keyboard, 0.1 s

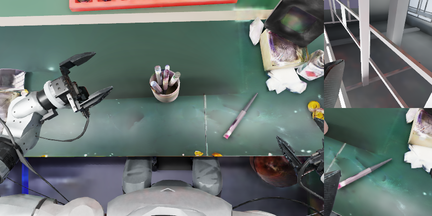R 267 510 10, -33 59 74, 91 0 41, 82. L -152 479 133, 88 -5 48, -47 6 88, 82. Camera 701, -4 99 11, 100 4 0

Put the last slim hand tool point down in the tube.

R> a2 f1 w4 q1 l1
